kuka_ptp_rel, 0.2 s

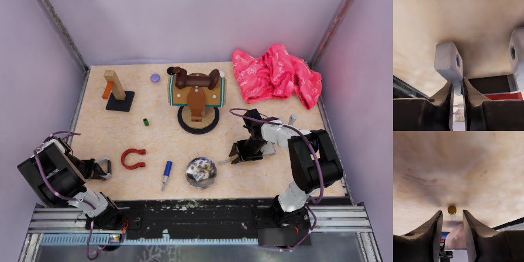R joints 17 93 48 -42 -14 95, 230 -153 17, -4 26 -97, -98 -21 -1, 30. L joints 42 89 44 -54 10 -44, 159 376 15, -2 -23 -97, 100 -8 0, 9. Camera -161 -26 951, 49 2 -87, 0 -100 -3

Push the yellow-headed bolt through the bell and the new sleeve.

R: PTP_REL {A1 0.01, A2 -0.11, A3 0.04, A4 -0.14, A5 0.00, A6 0.03}
R: GRIP(30.1)
L: PTP_REL {A1 -0.05, A2 -1.79, A3 3.22, A4 -5.14, A5 0.01, A6 -0.01}
L: GRIP(0.0)
